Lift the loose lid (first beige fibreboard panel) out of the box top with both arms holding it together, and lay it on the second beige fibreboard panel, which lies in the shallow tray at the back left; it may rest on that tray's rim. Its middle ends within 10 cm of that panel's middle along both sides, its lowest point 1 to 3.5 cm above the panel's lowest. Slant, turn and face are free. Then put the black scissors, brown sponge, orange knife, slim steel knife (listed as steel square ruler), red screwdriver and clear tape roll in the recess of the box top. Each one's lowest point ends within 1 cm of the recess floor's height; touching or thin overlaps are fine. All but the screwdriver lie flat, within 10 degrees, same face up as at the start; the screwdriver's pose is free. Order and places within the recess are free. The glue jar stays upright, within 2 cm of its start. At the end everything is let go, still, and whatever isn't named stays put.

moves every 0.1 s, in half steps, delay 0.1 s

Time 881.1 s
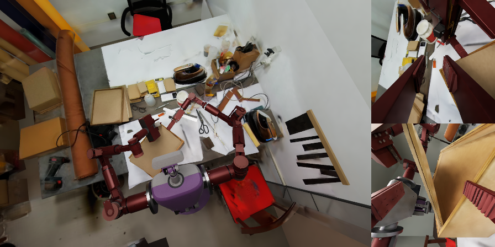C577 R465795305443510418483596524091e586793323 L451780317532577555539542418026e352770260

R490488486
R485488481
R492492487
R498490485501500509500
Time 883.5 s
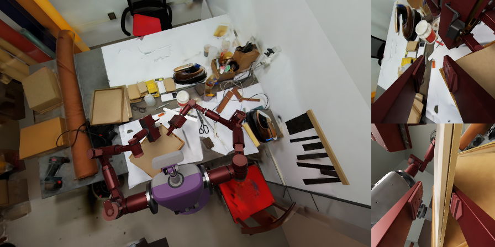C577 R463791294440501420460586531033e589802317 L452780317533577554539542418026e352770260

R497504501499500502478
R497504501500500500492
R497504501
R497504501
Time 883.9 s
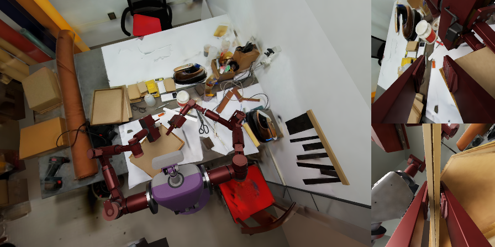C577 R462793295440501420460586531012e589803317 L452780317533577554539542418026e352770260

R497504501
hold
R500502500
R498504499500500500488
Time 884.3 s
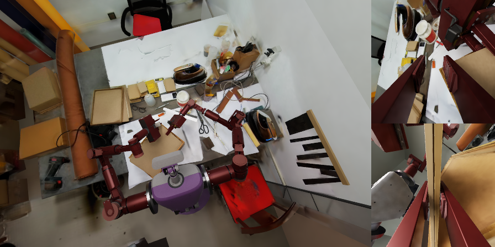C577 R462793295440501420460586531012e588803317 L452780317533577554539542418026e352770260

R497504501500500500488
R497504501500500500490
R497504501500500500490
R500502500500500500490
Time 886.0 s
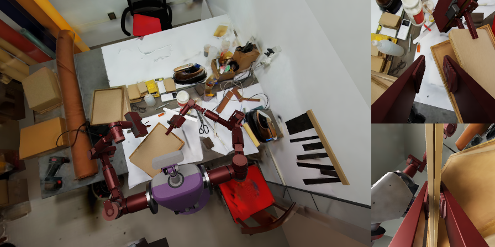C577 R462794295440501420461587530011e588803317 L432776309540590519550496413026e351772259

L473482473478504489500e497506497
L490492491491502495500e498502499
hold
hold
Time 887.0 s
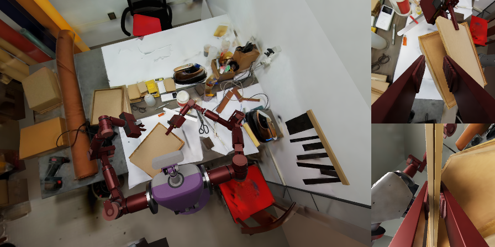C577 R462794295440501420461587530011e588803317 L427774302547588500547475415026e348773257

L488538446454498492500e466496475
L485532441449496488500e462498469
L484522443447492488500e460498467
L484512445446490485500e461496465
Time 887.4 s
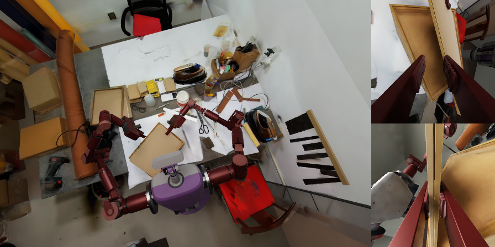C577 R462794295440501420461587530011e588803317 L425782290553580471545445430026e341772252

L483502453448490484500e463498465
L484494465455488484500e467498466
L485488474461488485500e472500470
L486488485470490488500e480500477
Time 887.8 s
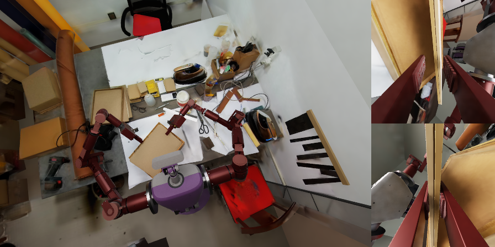C577 R462794295440501420461587530011e588803317 L422782280564558450541419459026e334772245

L492494493483492493500e488500486
L498498499494496498500e494500494
hold
hold
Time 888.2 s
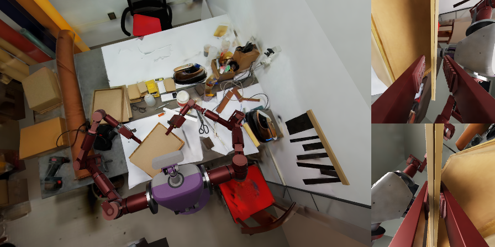C577 R462794295440501420461587530011e588803317 L420780279569550448539413470026e331772242

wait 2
L509506492
L515512486
L517514486
L519514485498500499500
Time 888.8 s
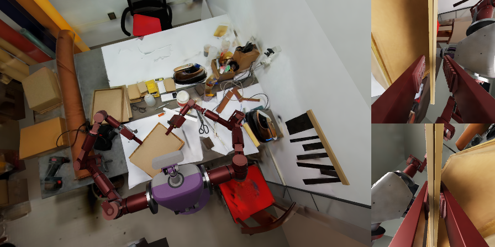C577 R462794295440501420461587530011e588803317 L423782277569549447539413470026e331773242

L516512488
L514512488
L517514486
L519516485
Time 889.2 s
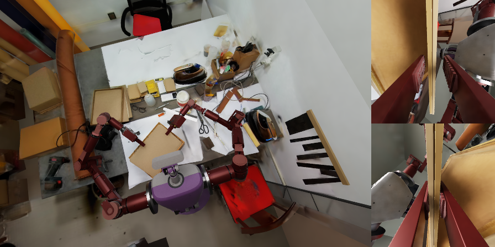C577 R462794295440501420461587530011e588803317 L426784275569549447539413470026e331775241

L519514485
L516512488
L508506494498498499474
L501502498498500499474
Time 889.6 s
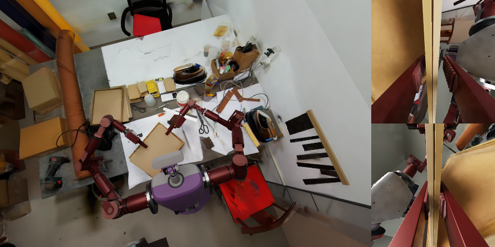C577 R462794295440501420461587530011e588803317 L430787272569549447539413471018e331777240

L500500500500500500490
L500498500500500500490
L500498500500500500490
R497492503 L499494504498500499490
R496486507497500497490 L496488507497500497490
R493480508495498494490 L493484510494498494490
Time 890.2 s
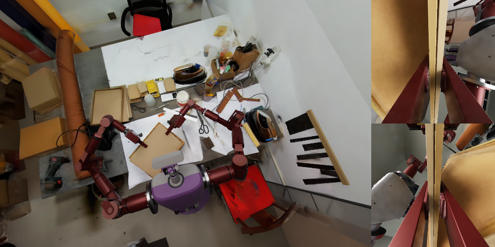C577 R461794296440501420461587530011e587803317 L429787273570548447538412471011e331777240

R490478512494498492490 L490482512492498491490
R494486506495500494490 L493488508495500494490
R491488508497500497490 L489492507497500497490
R486486512495498494490 L484488512495498494490
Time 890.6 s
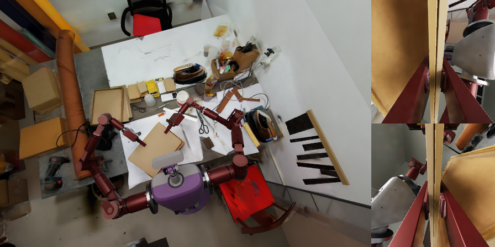C577 R460790298441500420465590526011e585800319 L428784275572543446535410475011e331777240

R481482513496498492490 L483486515494498492490
R489488507 L489492509497500495490
R489490507497500497490 L489494507497498497490
R484488512495498494490 L484490512494498494491
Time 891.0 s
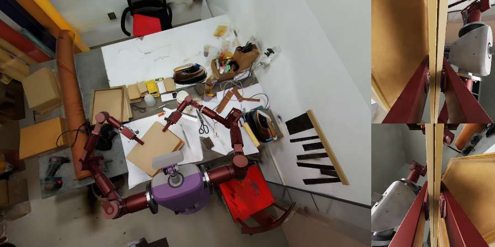C577 R457787300441501419469592523011e581798320 L425782277574538445531408477011e332778241

R481486515494498492490 L481488515494498492490e510520503
R486490510 L486492510495498494490e510520503
R487490508497498497490 L487494508495498494490
R484490512497498497490 L484494512495498494490
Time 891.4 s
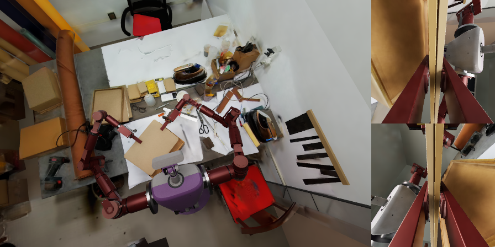C577 R454785302442500419473594520011e576796322 L421780279576533444527406481011e333781241

R483490514497498495490 L486494512
R484490510 L486494510497498497490
R489492507499498497490e476500497 L489494507e510516503
R491494508497498497490e478502497 L491494508497500497490e511518504
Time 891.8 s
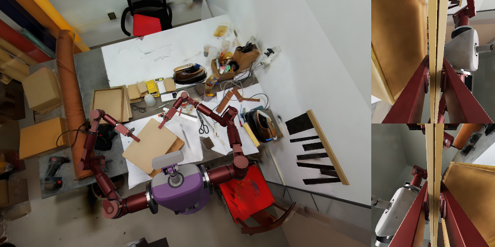C577 R450783305443501418476595518011e571793322 L418779282578529445524404483011e333781241

R489494507 L491494508
R489492507499498497490 L489494507497498497491
R491492508 L492496506
R490494505499500497490 L492496504499500497491
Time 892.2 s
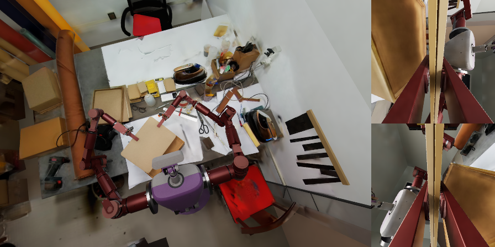C577 R448782307444500417478596515011e567792322 L416778283579527445522404485011e334783242

R492496504 L492494504e508512502
R494494505498498499490 L492496504499498497491e508514502
R494496505 L494498505
R489490507499500497490 L489492507499500497490
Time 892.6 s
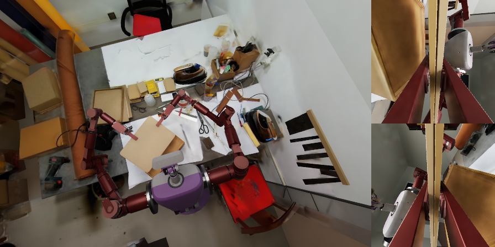C577 R447781308444500417479597514011e564791323 L415777284580525445521403487011e335784242

R484482510499498497490 L486484510497500497491
R486482510499498497490 L489484509
R493490502 L494492505
Le504508501
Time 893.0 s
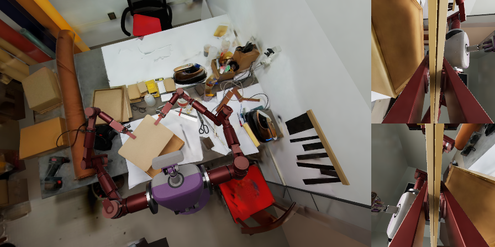C577 R444779310445500417481597513011e560788323 L412775286581523445519403488011e336784243

Le503510499
hold
hold
hold
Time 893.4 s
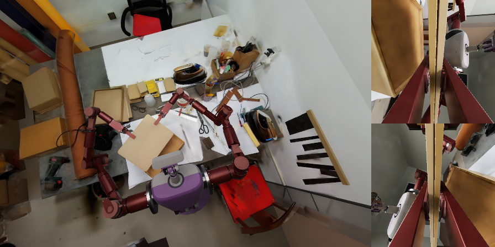C577 R444778310445500417481597513011e560788323 L412775286581523445519403488011e336784243

R500500500500500500536
R500500500500500500536
R500500500499500497520
hold
hold
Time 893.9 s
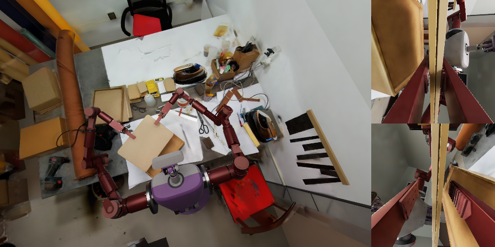C577 R444778310445500417480597513046e561787323 L412775286580523445520403489011e336784243

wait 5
R530506543508508494500e532484512
R604512636525522481500e601446534
R670506700534536473500e650416537
R649492658527532479500e627430521
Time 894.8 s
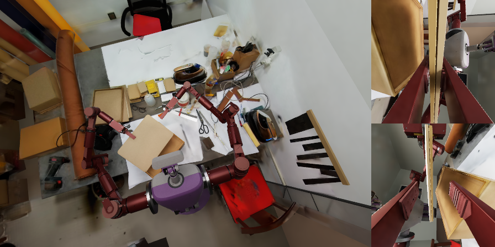C577 R458780328437515424491596526046e571782327 L412775286580523445520403488011e336784243

R572492571514514490500e559466506
R515498513
hold
hold
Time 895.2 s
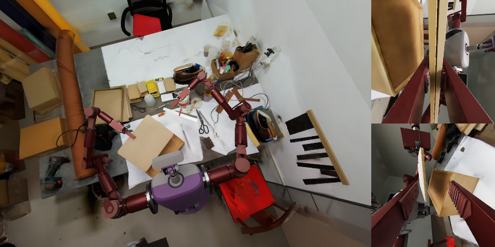C577 R472778342431526432501594535046e585774329 L412775286580523445520403488011e336784243

hold
L497500510500494500491e497504495
L491502535501480503490e494506492
L482504572505464506490e491508489
L463504606505450506491e490510486
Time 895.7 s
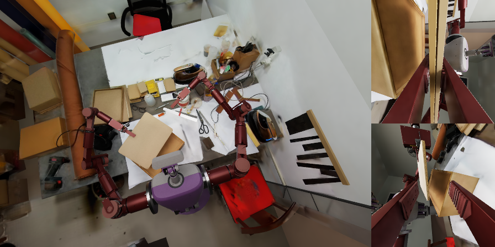C577 R472778342431526432501594535046e585774329 L411775291585525454522403489011e336785242

L440504632505438506491e489512482
L412504646505430506491e486514479
L382502649503424503491e486516477
L356502643502424501491e486518477
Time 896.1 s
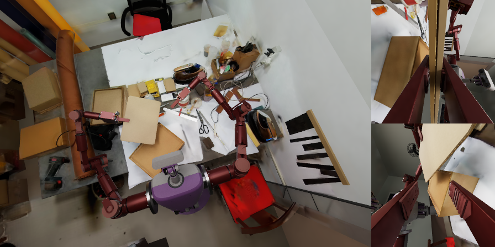C577 R472778342431526432501594535046e585774329 L396776320596529499529404499010e333788238

L340504630501428498491e490516480
L341506605499436497491e491514482
L353506580499444497491e491512482
L383506553499458497491e494512486
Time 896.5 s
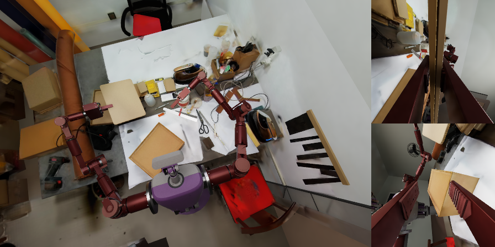C577 R472778342431526432501594535046e585774329 L363778346584529546525404514010e331791234

L428504528501476498491e496506492
L474502511501490498491e499504496
L496500501
hold
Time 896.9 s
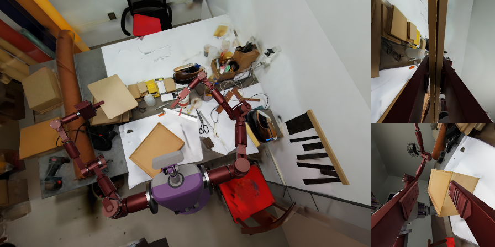C577 R472778342431526432501594535046e585774329 L350779351576528559522404518011e330792232

hold
hold
L499502502499500502491e499496502
L492508506494496505491e496494499
L484516512489488507491e494494494
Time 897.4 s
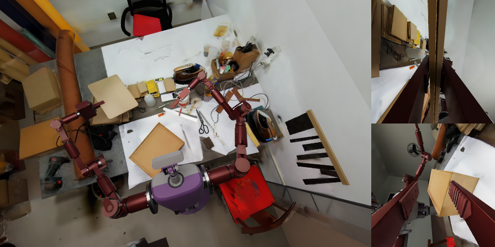C577 R472778342431526432501594535046e585774329 L350779352575529559522404519011e330792232

L474522515485482508491e489494488
L467528517482476511491e486492485
L460532519479472512491e483490480
L454536521479468514491e481486479
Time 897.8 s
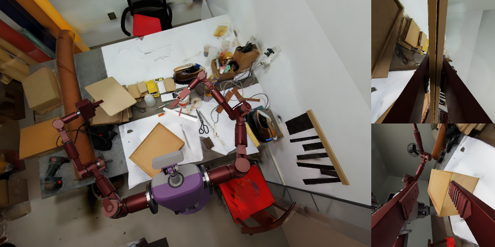C577 R472778342431526432501594535046e585774329 L344784355564542565524409534010e328791230

L450536520481466515491e480486477
L446534519484462516491e479486473
L447532517487460515491e478486470
L450532513489462513491e480484471
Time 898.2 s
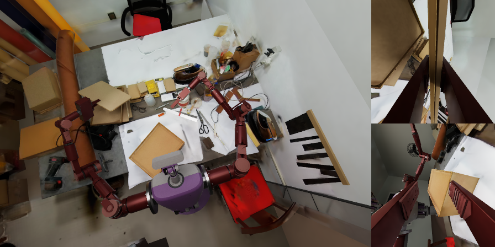C577 R472778342431526432501594535046e585774329 L333792359539556573521418553010e323788225

L454528513493464515491e480484471
L462526509498468514491e480484471
L470524507503472511491e481484469
L480524504504474508491e482486469
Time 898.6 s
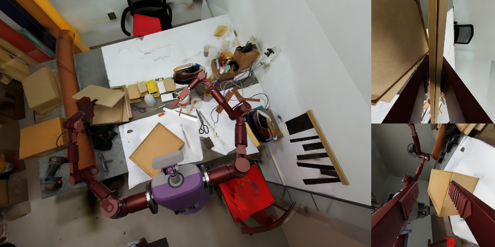C577 R472778342431526432501594535046e585774329 L324797362515561578513421560011e319784219

L491528501505478506491e484486472
L500528500506484506491e486486472
L508530496506488502491e487488475
L514530494504490499491e488490477
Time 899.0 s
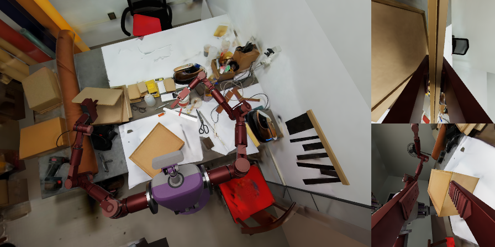C577 R472778342431526432501594535046e585774329 L323803362500559581506419558011e316781212

L517528493504494499491e491492481
L519526491505496497491e491494481
L518522491e494494486
L514518494503500499490e495494490
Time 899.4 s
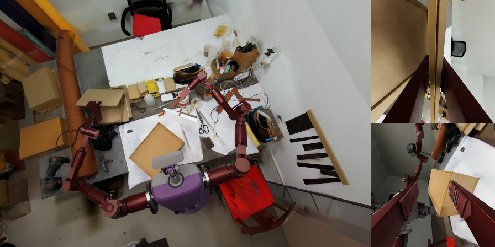C577 R472778342431526432501594535046e585774329 L327809361497556583502417556011e314780208

L508510496e497498495
Le499500497
hold
hold
